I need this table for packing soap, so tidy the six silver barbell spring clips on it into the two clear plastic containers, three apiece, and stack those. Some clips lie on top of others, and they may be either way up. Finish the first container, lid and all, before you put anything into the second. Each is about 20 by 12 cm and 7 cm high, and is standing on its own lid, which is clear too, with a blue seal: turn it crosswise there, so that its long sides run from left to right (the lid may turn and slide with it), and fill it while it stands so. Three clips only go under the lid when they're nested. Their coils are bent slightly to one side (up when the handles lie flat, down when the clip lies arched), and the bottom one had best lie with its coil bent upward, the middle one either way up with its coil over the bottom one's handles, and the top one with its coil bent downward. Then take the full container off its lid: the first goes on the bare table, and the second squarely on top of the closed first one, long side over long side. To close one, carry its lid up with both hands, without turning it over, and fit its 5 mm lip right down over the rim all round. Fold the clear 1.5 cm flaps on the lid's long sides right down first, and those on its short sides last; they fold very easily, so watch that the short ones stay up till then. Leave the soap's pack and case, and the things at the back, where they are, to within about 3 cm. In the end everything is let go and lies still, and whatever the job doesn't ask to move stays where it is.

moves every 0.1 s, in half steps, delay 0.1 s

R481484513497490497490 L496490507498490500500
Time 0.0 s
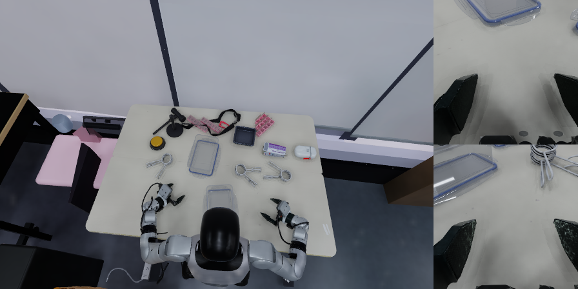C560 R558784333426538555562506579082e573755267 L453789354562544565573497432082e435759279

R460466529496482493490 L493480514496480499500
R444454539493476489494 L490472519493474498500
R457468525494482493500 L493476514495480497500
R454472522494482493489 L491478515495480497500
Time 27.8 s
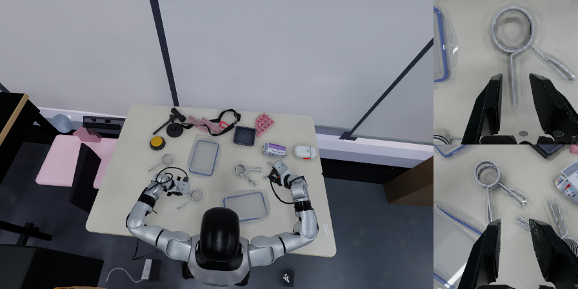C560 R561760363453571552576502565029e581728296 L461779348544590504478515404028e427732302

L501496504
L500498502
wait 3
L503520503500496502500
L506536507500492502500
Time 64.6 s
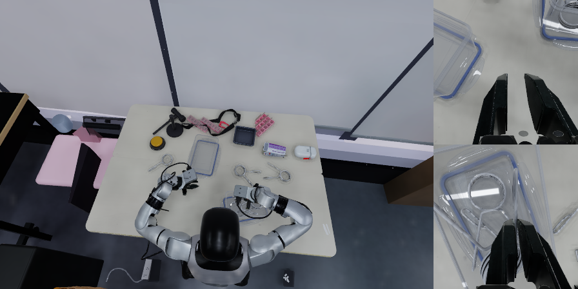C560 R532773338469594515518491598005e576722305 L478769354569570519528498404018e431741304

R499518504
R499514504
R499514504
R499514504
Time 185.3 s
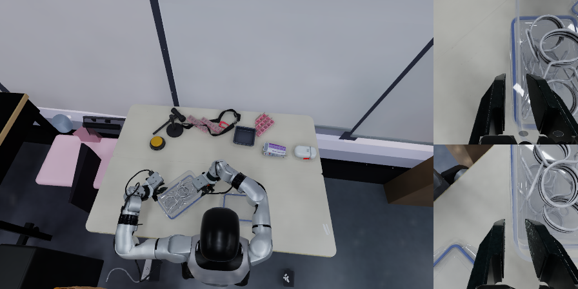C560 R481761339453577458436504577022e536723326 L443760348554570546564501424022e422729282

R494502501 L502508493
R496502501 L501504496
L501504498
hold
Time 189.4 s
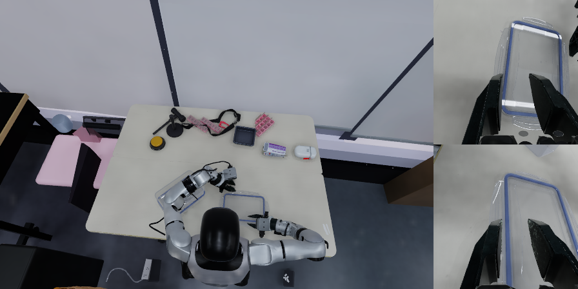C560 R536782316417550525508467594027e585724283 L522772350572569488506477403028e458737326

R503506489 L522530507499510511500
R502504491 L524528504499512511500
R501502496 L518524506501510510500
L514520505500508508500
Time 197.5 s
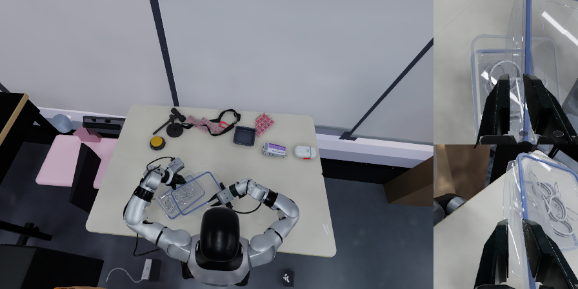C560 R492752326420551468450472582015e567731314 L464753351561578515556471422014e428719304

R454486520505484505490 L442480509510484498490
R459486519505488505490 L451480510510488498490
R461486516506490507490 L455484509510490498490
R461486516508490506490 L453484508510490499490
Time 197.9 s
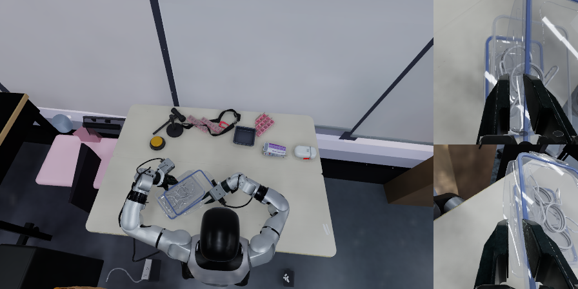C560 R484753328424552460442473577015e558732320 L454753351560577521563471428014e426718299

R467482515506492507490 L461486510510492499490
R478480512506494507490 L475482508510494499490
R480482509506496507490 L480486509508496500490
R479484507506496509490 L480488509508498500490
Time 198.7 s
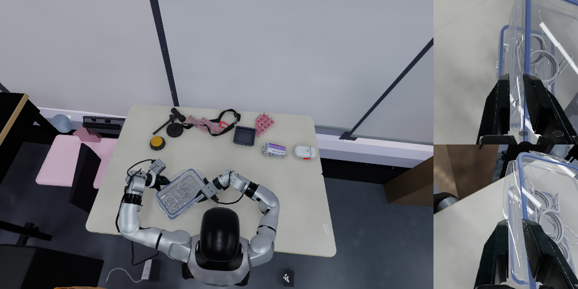C560 R478755330426552457438473574015e550734323 L447754351559577525566471431014e425718297

R481480507506498509490 L482488509508498500490
R487478505506498509490 L488488509508500500490
R491476504506498507490 L494486508509500502490
R493476504506498507490 L494486508507500502490
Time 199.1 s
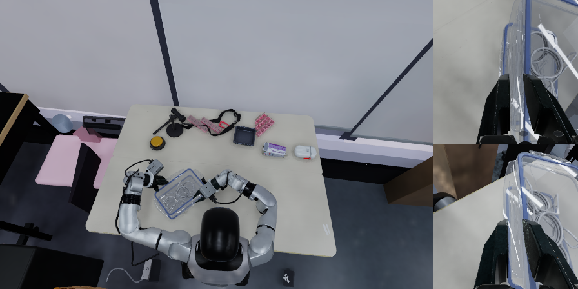C560 R476756330426552457438473574015e549734323 L445755352560576525566471431014e425718297

R493476504506498507490 L495486505507500502490
R492476502506498507490 L493486506506498500490
R494480501504498507490 L497488505
R496484501503500505490 L499490504
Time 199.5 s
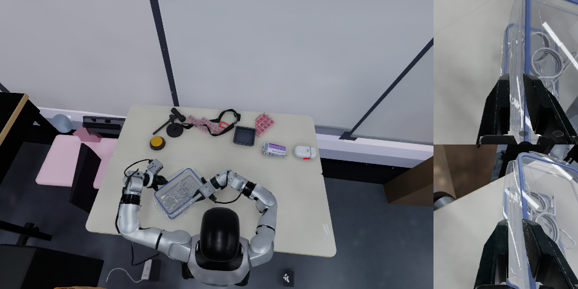C560 R476755331426552457438471573015e548733323 L444754352559576526567472431014e425718297

R498490499 L499494502
R498494499 L500496502
hold
hold
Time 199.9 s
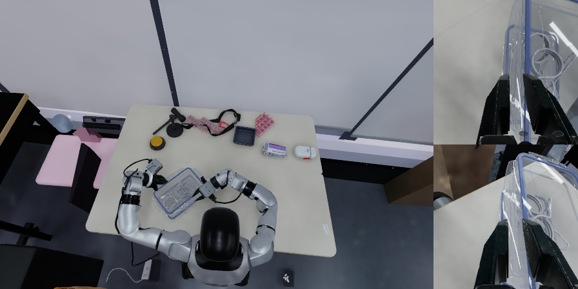C560 R476753331425551458439469572015e549733323 L444754352559576527567473431014e425718296

hold
R499506496 L502506500502502500490
R499512494500502500490 L502514500501504498490
R499512496 L502512500
R501516498 L504508501
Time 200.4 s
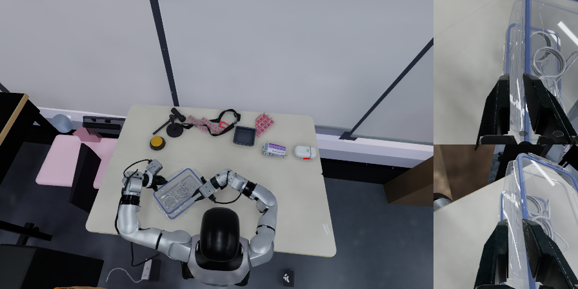C560 R475753331424550459440468573015e549733323 L444755352559576528566474430014e425718296

R503518497 L504508501
R503522497 L504514501
R503524497 L504518499
R501520498 L504516499
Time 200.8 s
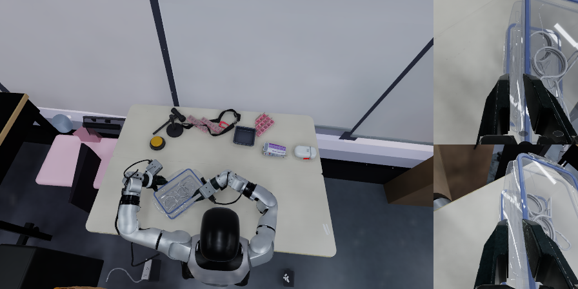C560 R475755331423550459440468573015e549734323 L444756352560575527566473430014e425718296

R502522500 L504514499
R502524500 L504516501
R503522497 L504514499
R501516498 L504510499
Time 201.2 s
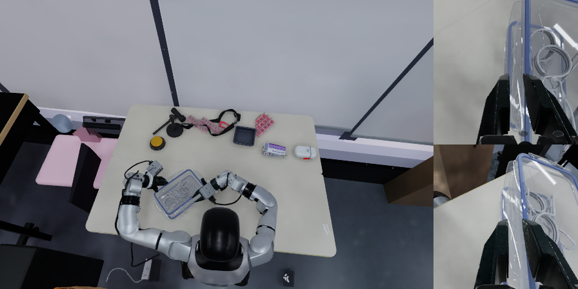C560 R475757331424550459440468573015e549735323 L444758352560575528566474429014e424719296

R501512498 L504510499
R501512498 L503510497
R501512498 L503510497
R503510497 L503508497
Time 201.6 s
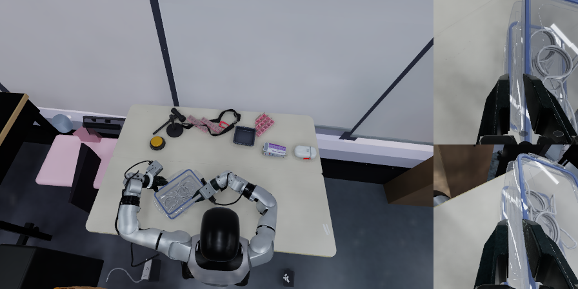C560 R475757331424550460440468573015e549735323 L444758352560575528566474429014e424719296

R501508498 L501508498
R501506498 L500508498
R501504498 L500506498
R501504498 L501504498
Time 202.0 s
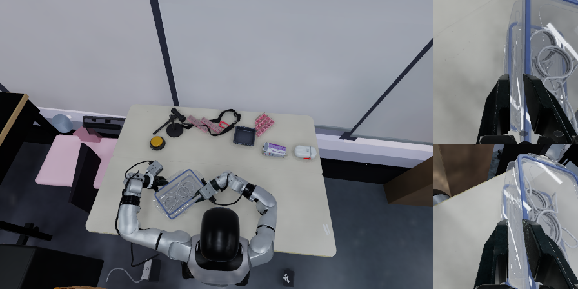C560 R475758331424551460440468573015e549736322 L444758352560574528566474429014e424719296

L501504498
L500504498
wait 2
R500502500500500498514 L500502498498500500514
R500502500500500498509 L500502498498500500509
R500502500500500498507 L500502498498500500507
R502498508
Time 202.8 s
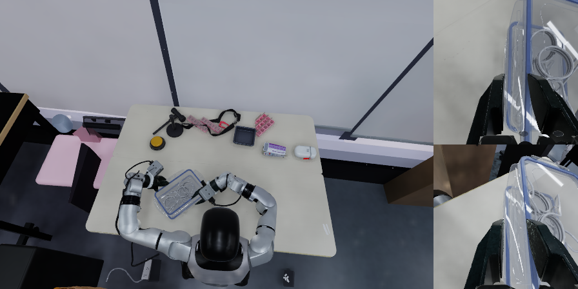C560 R475758330425551458439468572023e548736322 L444758353560575528566473429024e425719296

R502498508
R501498506
R501488506 L498490500
R501476504 L498478500
R500472500 L499472504
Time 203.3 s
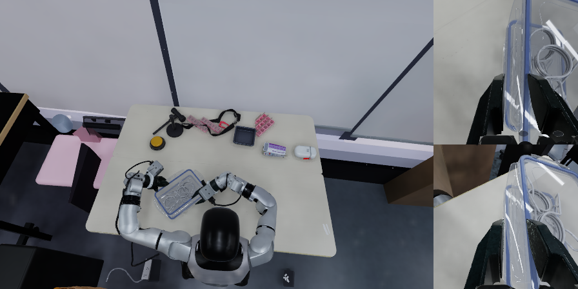C560 R475758330425552459439470573023e549735323 L444758352560575526566472430024e425719296

R494468493 L501468510501498498500
R490474486501502506500 L500476516499494496500
R488482485501504506500 L503488520496492493500
R488486485501506504500 L501494520496492491500
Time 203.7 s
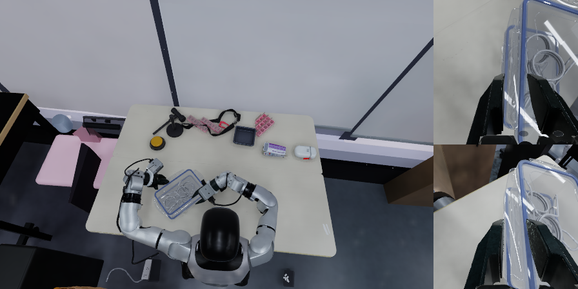C560 R475756329425552459439471574023e549734323 L445755353561575525566470431024e425719299

R485490483501504504500 L501492520496492491500
R488490485501504504500 L501492520496492493500
R487492483501504504500 L501492520494492493500
R489494482501506504500 L501500518497492495500
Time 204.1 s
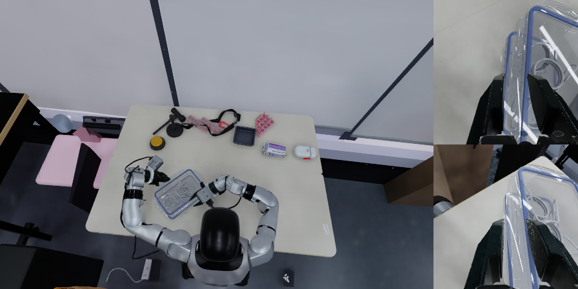C560 R474755327424552462442470576023e550734323 L446755356563573524567463436024e427721303

R489494482501506504500 L500508515499494494500
R489496482 L498514509
R489494482500504502500 L499516511
R490504486 L500512508506500499500
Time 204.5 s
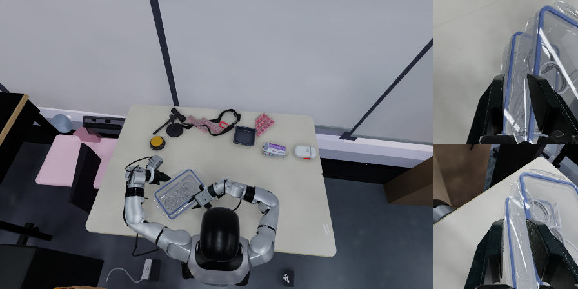C560 R472755324422552465444469577023e551734323 L445759357564573524569459440024e428723305

R493512487 L504510507506502499500
R494518493 L506500507508502498500
R496518493 L508492508508502498500e500488498
R497510495 L506486509508502498500e500486498
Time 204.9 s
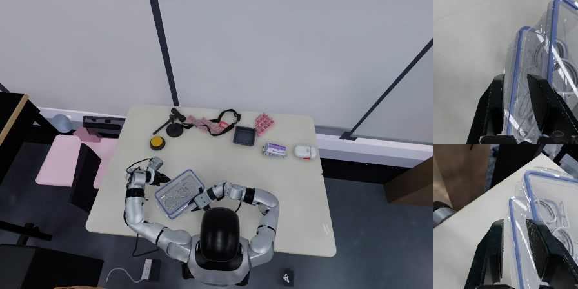C560 R472757322422552465445471579023e551735322 L445762358563574524570460441024e428724305

R496510499 L505488505
R496510499 L503490503
R494510501 L501486506505500497500
R491508506 L504490501
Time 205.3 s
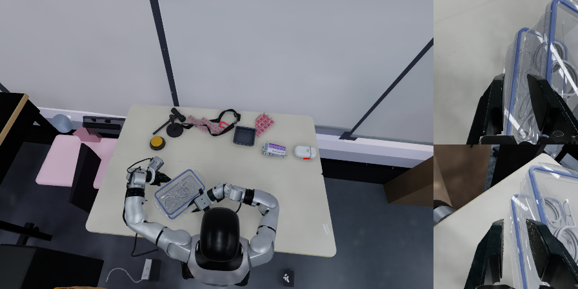C560 R472760322422552465445471578023e551736322 L445762358563573524569460440024e428723305

R488504509 L509496496
R490502509 L509500494
R495500503 L509498496
R497498503 L508498498
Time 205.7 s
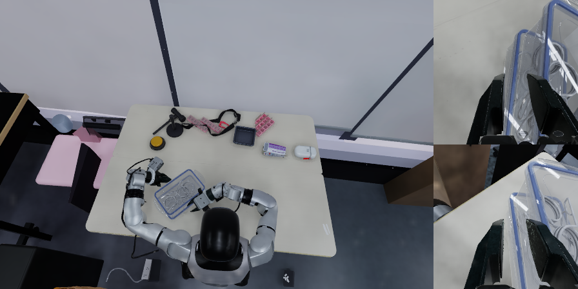C560 R471761323422552464445471578023e549737322 L446762358563573526570462439023e427722303

R497498503 L506498499
R497496503 L506498499
R497496503 L506498499
R497496503 L506498499
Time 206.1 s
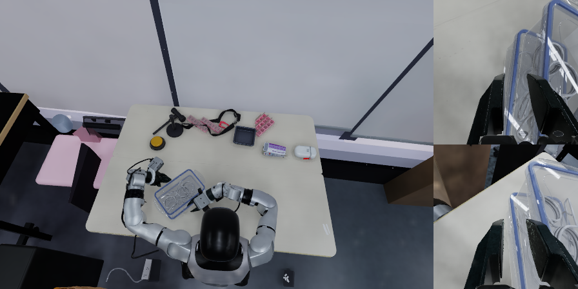C560 R471761323422552464445470578023e549737322 L446762357563573526570461439023e427722303

R497498503 L506498499
R497498503 L506498499
R497498503 L506500499
R497498503 L504500499
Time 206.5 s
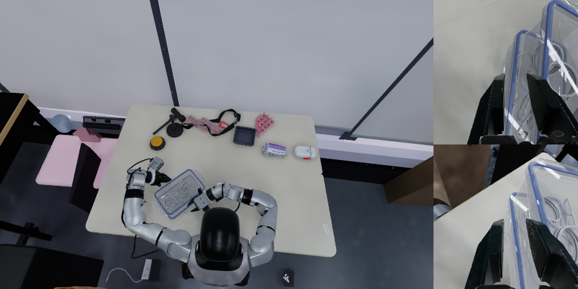C560 R470761323422552464444470577023e549737322 L446761358563573526569461439022e427722303

R499498502
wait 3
R500500500 L500500500
R501502496 L498500500
R504502493 L495500503
R508502490 L491500506
R512494489 L486498512
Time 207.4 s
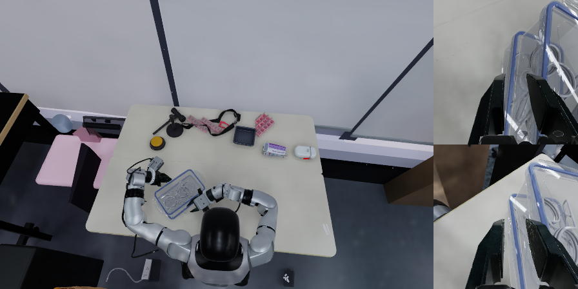C560 R470761322421551466446469578022e550737322 L447761358565571525568459439022e428722304

R514490484 L479496516501498506500
R513474480 L475486517502496508500
R513462478496494499500 L469478516502492510500
R510450483495496497500 L472466511502492510500
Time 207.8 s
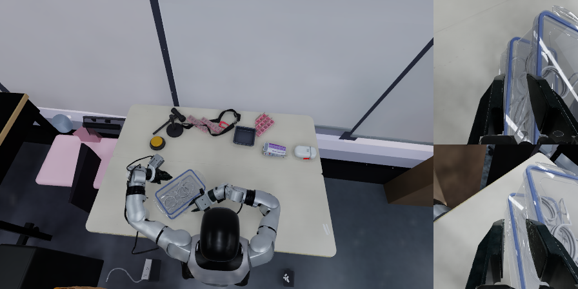C560 R472758322420551469448467578022e552736321 L447758359568570523565457437022e429722307

R510446489495498495500 L473458509501492510500
R507464519489508490492 L472464488502490510478
R506486548484518486492 L469474467503488512478
R505500550482518486495 L477484465504490509489
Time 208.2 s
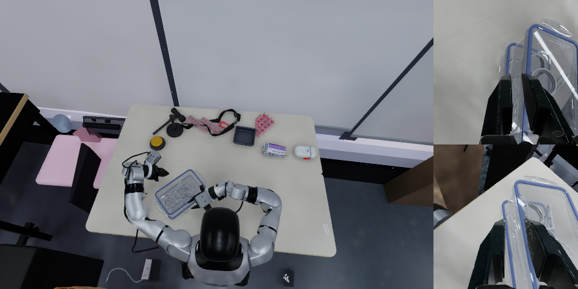C560 R472751325420553472451469581018e552731323 L445751358566571525567459438006e430719307

R508502556482518486492 L492486485508496506500
R511502559480520487493 L492494502505496505500
R511500559480520487500 L487498505503494505500
R515500560477520489492 L483500506504492507500
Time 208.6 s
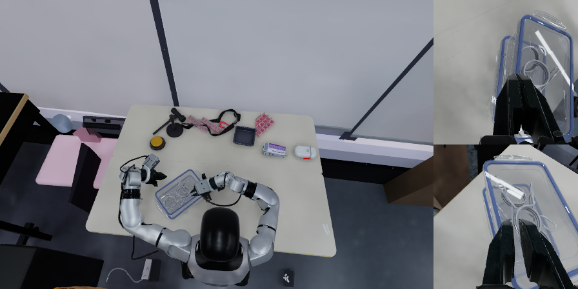C560 R473751337420556479462479590008e549728324 L445749355566571525567460437000e427717302

R517500558477520491492 L483502506504492507500e501486496
R518500555478518493500 L481502507504492507500e501486496
R514498531484510496500 L486504503501494504500
R512498524487508497500 L490510501
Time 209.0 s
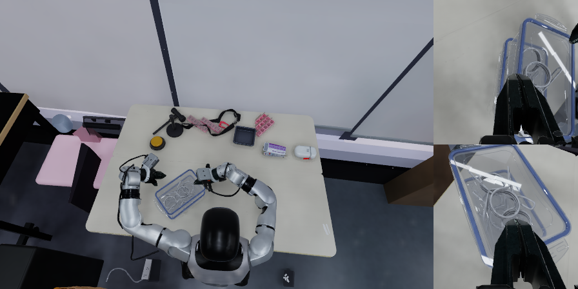C560 R476752349420558486476490597000e546727325 L443749355564572527569462439000e427715301

R513496519487506497500 L495500503
R513496519487506499500 L497496503
R510496514487504499500 L499496502
R508496508490502501500
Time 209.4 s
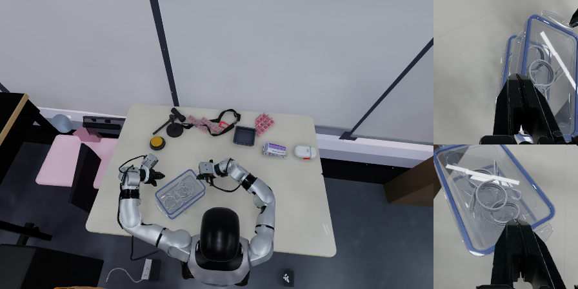C560 R478752354420559488482495598000e545726325 L443749355563572528570463439000e427715301

R505496505491500498500
R505496505492500500500
R505496503492500500500
R507498504492500500500
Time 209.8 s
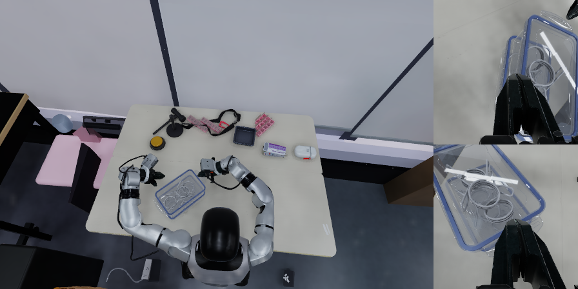C560 R479752357419558490486498599000e544725325 L443749355563572528570463439000e427715301

R504496499494496500500
R500494494496494499500
R499494490496494499500
R499496488496494499500
